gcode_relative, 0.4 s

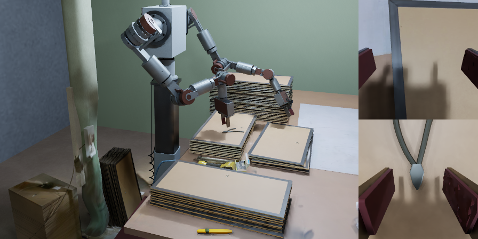R 362 40 153, 13 11 -99, 66 -75 0, 43. L 734 382 137, 54 -27 -80, -24 -96 16, 83. Base. Camera 677 -1998 925, -27 90 -34, 96 29 0

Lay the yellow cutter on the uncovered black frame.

T1 G91 G1 X0.0 Y0.0 Z0.0 A0.0 B0.0 C0.0 S43.4
T2 G91 G1 X0.0 Y0.0 Z0.0 A0.0 B0.0 C0.0 S83.9
M100 (base) -1.5 -18.1 0.0
